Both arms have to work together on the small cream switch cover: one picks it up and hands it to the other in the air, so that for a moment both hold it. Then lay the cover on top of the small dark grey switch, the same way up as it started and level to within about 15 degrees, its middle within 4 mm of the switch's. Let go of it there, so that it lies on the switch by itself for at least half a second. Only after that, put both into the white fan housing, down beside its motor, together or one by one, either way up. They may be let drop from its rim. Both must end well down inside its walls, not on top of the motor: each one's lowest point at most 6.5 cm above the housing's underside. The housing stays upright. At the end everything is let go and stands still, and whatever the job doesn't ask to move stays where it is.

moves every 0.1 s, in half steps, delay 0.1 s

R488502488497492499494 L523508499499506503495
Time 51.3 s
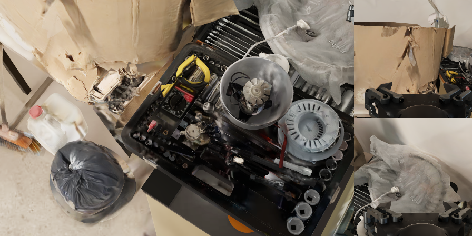C566 R588665372505582557599502489103e607565250 L408667333559529575579499439104e395668195

R478504475495484498494 L549514496498512505495
R463506455492474497485 L586524493496522511486
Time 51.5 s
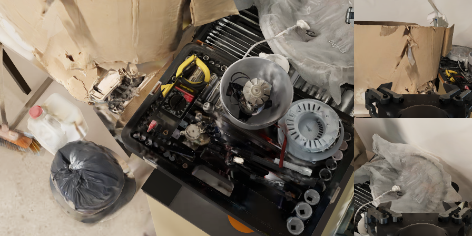C566 R586665370502583556600501495099e608565249 L412669333561530573577500436101e394667196

R451508443489466496488e487468480 L607532490495530513489e462474512
R444508437487464495482e475458483 L619532487493532514483e455470522
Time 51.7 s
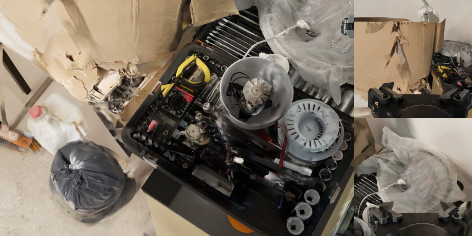C566 R580666364496585553600500507089e607563247 L423672332567534566570502428091e391665197

R448506435486464493487 L616536486494532516488
R446508436487464495481 L619534487496532515482
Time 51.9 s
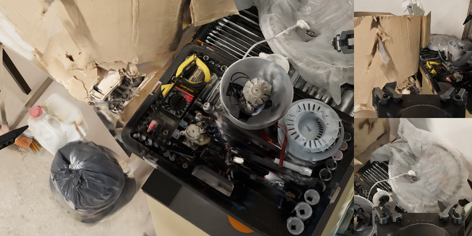C566 R575666358492587548598498521079e605560245 L434676331571540557561504421082e386663200

R446508436487464495487e470462491 L617532488495530513488
R446508436487464495482e456452495 L619530487493532514483
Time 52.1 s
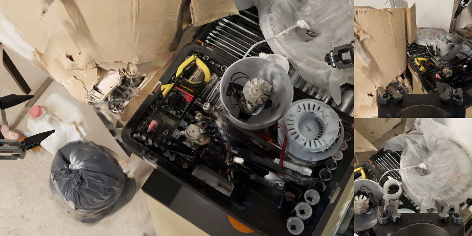C566 R569668351487590542594498533068e603556244 L446679330575545549552505415072e381662206

R449506439488464492488 L617532488493532514488e438470588
R449510439489464494482 L615532489495532513483e438464603
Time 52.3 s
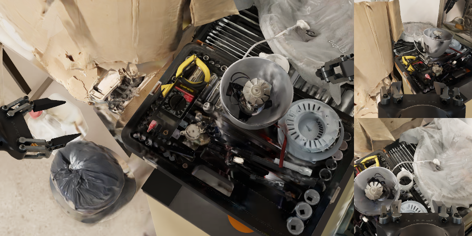C566 R564668345484592536589497546058e600553244 L458683330577550539542506410063e375659215

R448510440489464494487e454464505 L615534485495532513488
R447512443487464495481e438456512 L615532485495530513483
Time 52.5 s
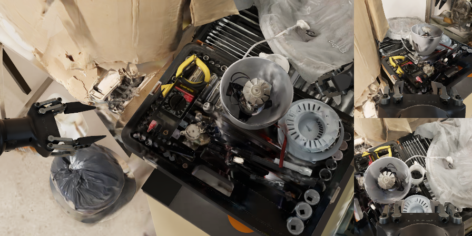C566 R558669339481593530582498557048e596550244 L469687329578555529532506405053e370656227

R454514446488462492487 L614532485493530514488
R455522448489466494486 L613532488493532514483e474432680
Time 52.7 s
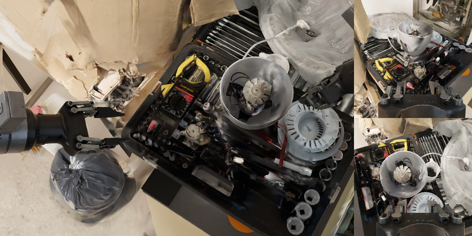C566 R553671333480595523573499569037e591547245 L482690327578559519521504402044e366652243

R446526447491468495491e443474520 L610534491496532515488e504456679
R439538446493468494492e435474526 L603540492495534518480
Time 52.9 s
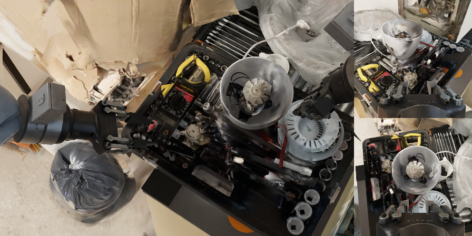C566 R547673329478596518564500577030e586545247 L493694325577564509510503401034e367650260

R444546442494470492500 L611538493495536518486
R441554445494472492495 L615540498497528512491
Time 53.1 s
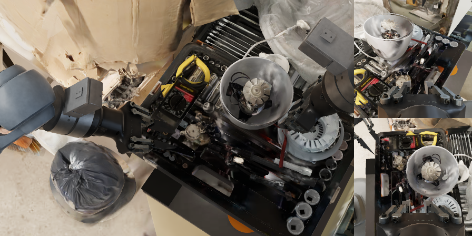C566 R542677323480597514556499583026e581543250 L503699324572569498496501400022e375655274

R440558448492470492500 L608546499499520507500
R451550458493474494500 L579550492501516506500e567528564
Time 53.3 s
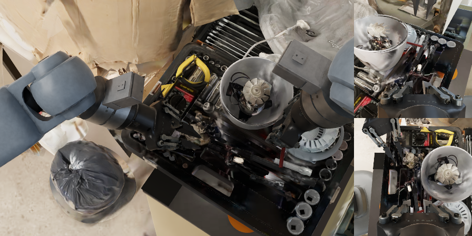C566 R536683318482598510546500589024e578544254 L515703323570571492488500401021e384661284

R462538468496482495500 L555544496501512506500
R476524480498488496500e511518519 L534530498500508504500
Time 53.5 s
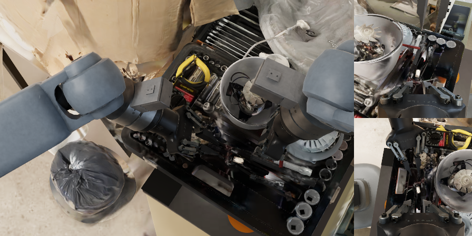C566 R532687315483598507541500591023e576545258 L520708323568573489484501401021e390664289

R483514486499492498500e520518511 L523518499
R492506492 L510508502
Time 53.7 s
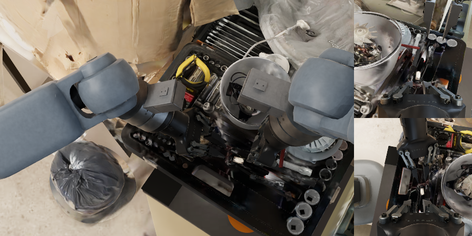C566 R530688314484598507538500593023e577546259 L523710323567573488482500402021e393665290

R496502495 L504502498e500492509
Le497490508
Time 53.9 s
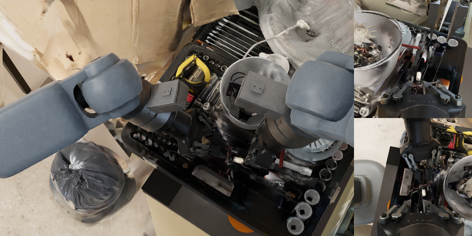C566 R530689314483598507537500593023e578547259 L524710322567573488482500402021e393665291

hold
hold
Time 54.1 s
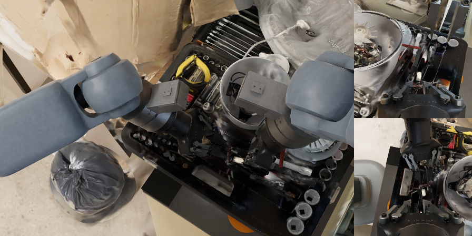C566 R530689314483598507537500593023e578547259 L523710323567573488482500402021e393664291

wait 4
L507506497500506500500
L516514491500510500500
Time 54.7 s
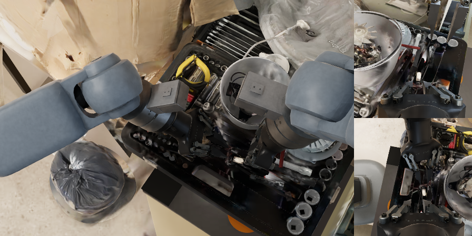C566 R530689313484598506537500593023e578547259 L524710322567573487480500402021e393664292

L518522492500508500500
L516524493500506500500
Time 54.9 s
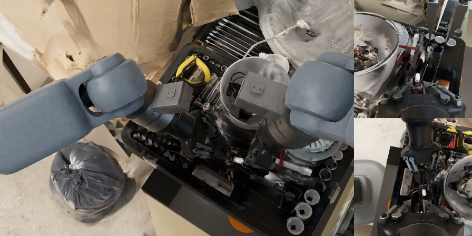C566 R530689313483598506537500593023e578547259 L526712321567573485477500403021e395664293

L512518497e506494513
L508510499e501488513
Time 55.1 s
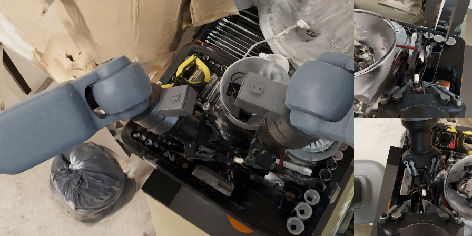C566 R530689313483598506537500593023e578547259 L527714320567573484476500403021e396664294

L501506502
L496504502
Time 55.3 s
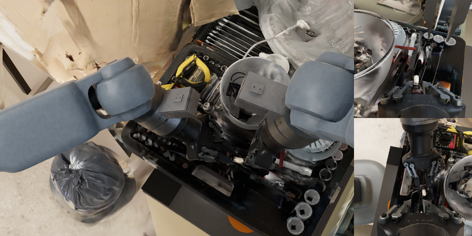C566 R530689313483598506537500593023e578547259 L528714320566573484476500403021e396664295

hold
hold
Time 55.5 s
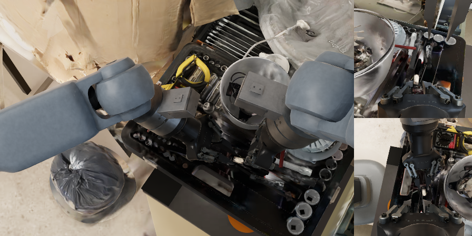C566 R530689313483598506537500593023e578547259 L527715320566573484476500403021e396663295

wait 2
L499502498
L501502497
L501502497
L501504497
L503506497e498488510
L503506497e497484512
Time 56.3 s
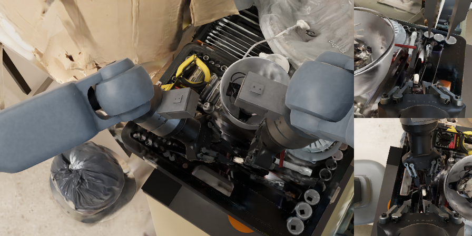C566 R530689313483598506537500593023e578547259 L528715320567573484476500403021e395663295

L501506502
L501504502
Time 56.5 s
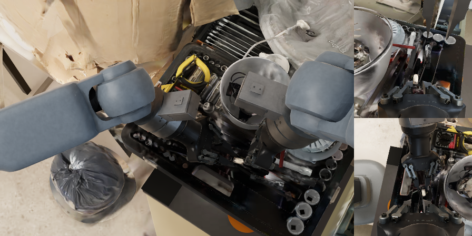C566 R530689313483598506537500593023e578547259 L528716320566573484476500403021e395662296

L503504501
L504506500
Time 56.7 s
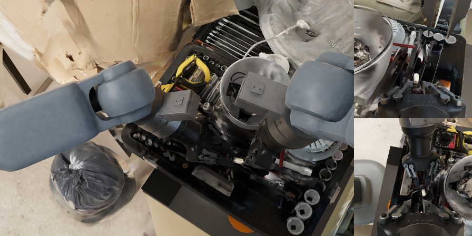C566 R530689313483598506537500593023e578547259 L528716320566573484476500403021e395662296

L505506498e500488511
L504508498e499486513
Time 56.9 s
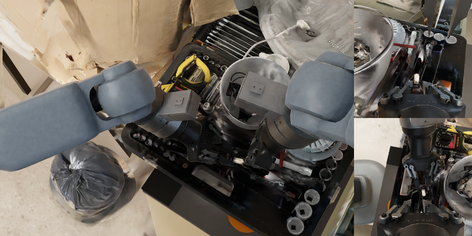C566 R530689313483598506537500593023e578547259 L529716319567573484476500403020e395661297

L498510501
L498510501
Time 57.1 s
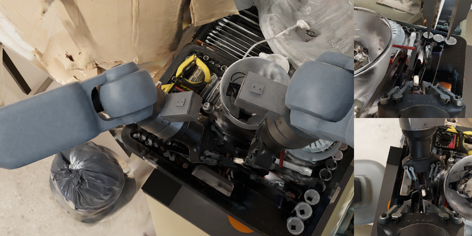C566 R530689313483598506537500593023e578547259 L529716319567572484476501403020e395660297

L500500500500500500500
hold
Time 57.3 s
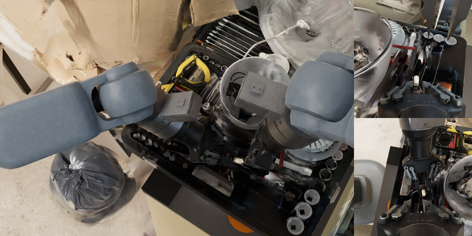C566 R530689313483598506537500593023e578547259 L529716319567572484476501403020e395660297

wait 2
L500502500500500500495
L498504501500500500495
L498504501500500500492
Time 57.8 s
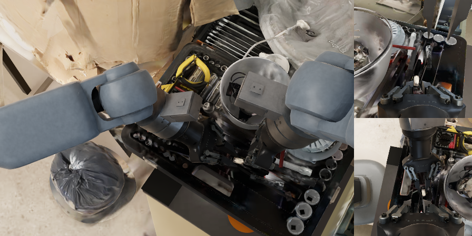C566 R530689313483598506537500593023e578547259 L529716319567572484475501403017e395660297

L498502501500500500493
L499502498500500500494
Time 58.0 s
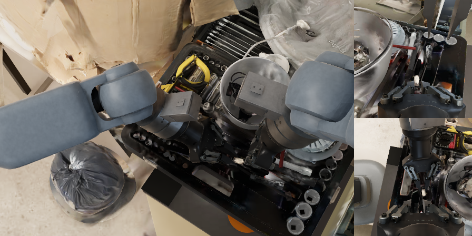C566 R530689313483598506537500593023e578547259 L529716320567572484476501403012e395660297

L499502498500500500495
L499502498500500500495
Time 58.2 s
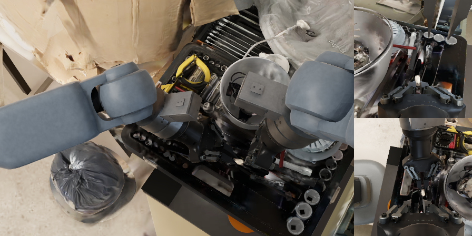C566 R530689313483598506537500593023e578547259 L529716320567572484476501403009e395660297

L499502498500500500495
L499502498498500501495
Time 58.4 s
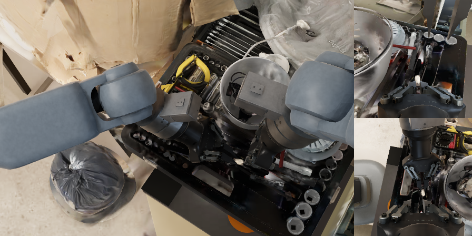C566 R530689313483598506537500593023e578547259 L529716320567572484476501403009e395660297

R486506508 L499482498498500501506
R471512515499496498500 L500462500
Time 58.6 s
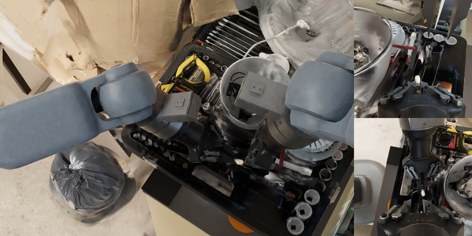C566 R529689314483598506537500593023e577548260 L528716319567573483476500403009e395660298

R448518525498494496500 L472442510502502499500
R432522534498494496500e464532557 L441438519502504499500
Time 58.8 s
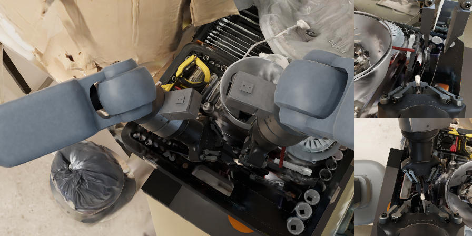C566 R524691316485599505536501593023e574549265 L526711319567572482475499403009e392657297

R425524539498492496500e465540559 L420454526502504499500
R428524540499492498500 L416466523504506498500
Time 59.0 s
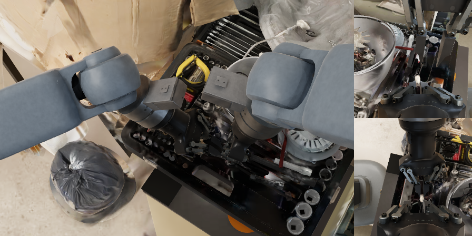C566 R517694319486599504533501594023e569553270 L518706321566572481473500404009e387652296

R439520535501494497500 L426480519e452450480
R453516527501496497500 L444482516500502500500
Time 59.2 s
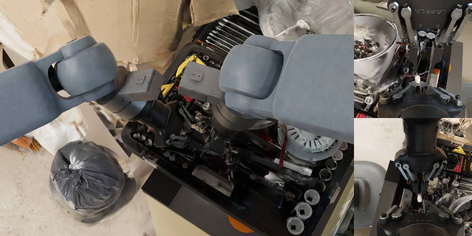C566 R510696322487599503531501595023e565556275 L509704324566573481472501404009e382647293

R470508517e493524523 L466488508
R483504512e505520515 L480494509
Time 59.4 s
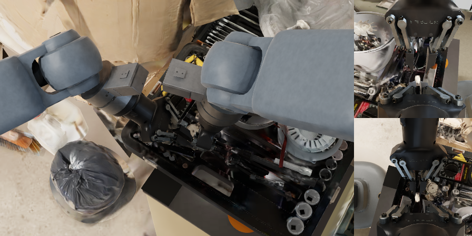C566 R507697324488599503529500596023e563558277 L505703324566573480471500404009e379644292

R492502508 L493494505
R496500506 L498494505
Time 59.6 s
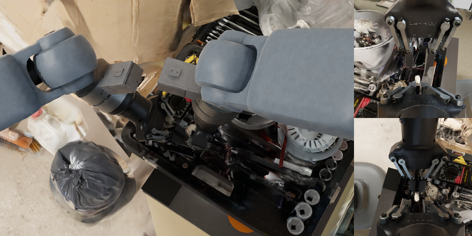C566 R506697324487599503530500595023e564559278 L504703324566573480471500404009e379643292

L501496502
L502496504
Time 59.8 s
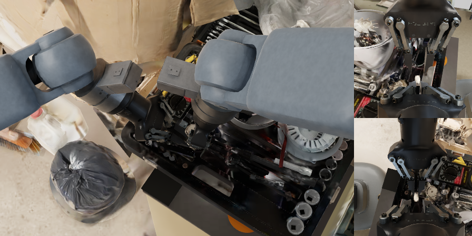C566 R506697325487599504530500595023e564559278 L504703324566573480471500404009e379643292

L502496504
L502496504
L502496504
L502496504
L501496502
hold
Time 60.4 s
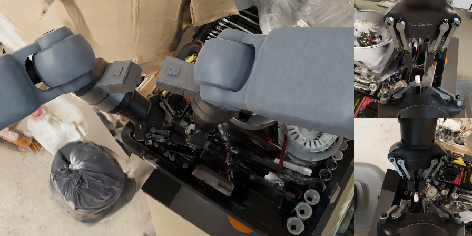C566 R506697325488599504530500596023e563559278 L504703325566573480471500404009e379643292

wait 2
R500510500
R500516500
R500518500
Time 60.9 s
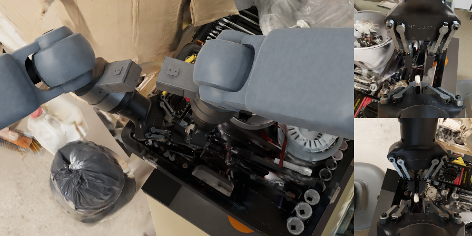C566 R506699325488599504530500596023e563560279 L504702325566572480471500404009e379643292

R499516503
R499512503e510516509
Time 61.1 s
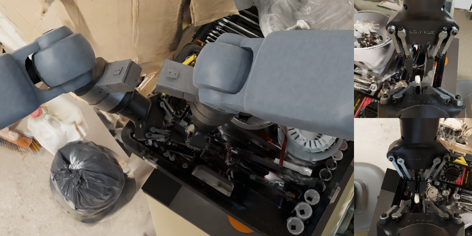C566 R506700325488599504530500596023e563561280 L504702325566572480471500404009e379643292

R501510502e513518510
R500512500
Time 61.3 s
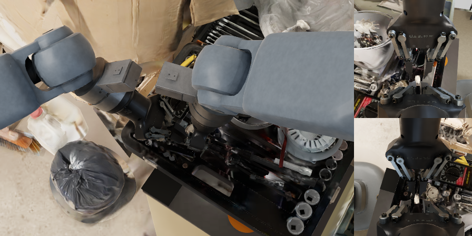C566 R506702325488599504529500596023e564563281 L504702325566572480471500404009e379643292

R503512501
R503506501498498501495
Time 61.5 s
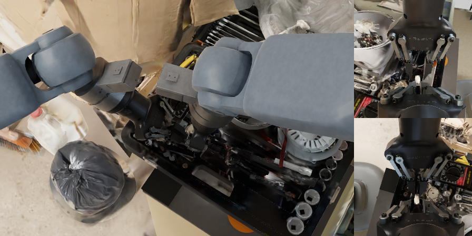C566 R506703325488599503529500596023e565564281 L504702325566572480471500404009e379643292

R501502502500498500495
R501500502500500500492
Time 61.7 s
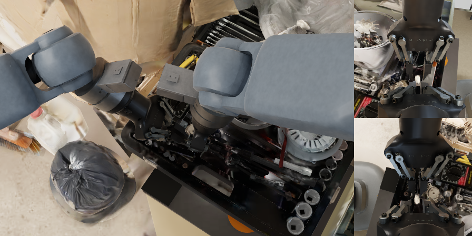C566 R506703325488599503529500596020e565564282 L504702325566572480471500404009e379643292

R499500498500500500492
R500500500500500500492
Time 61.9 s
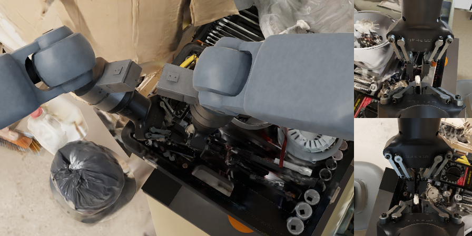C566 R506703325488599503529500596014e565564282 L504702325566572480471500404009e379643292

R500500500500500500494
R499500498500500500495
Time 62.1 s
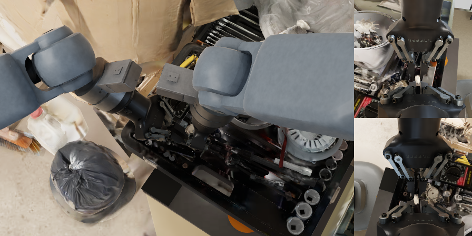C566 R506703325488599503529501596010e565564282 L504702325566572480471500404009e379643292

R500500500500500500495
R502500499500500500495
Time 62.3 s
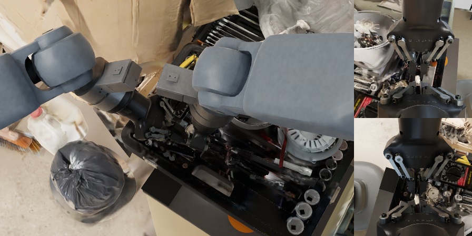C566 R506703325488599503529501596009e564564282 L504702325566572480471500404009e379643292

R502500499500500500495
R500500500500500500495
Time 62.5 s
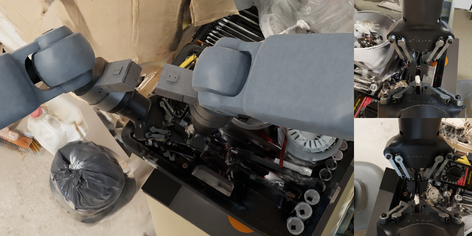C566 R506703325488599503529501596009e564564282 L504702325566572480471500404009e379643292

R500500500500500500506
hold
hold
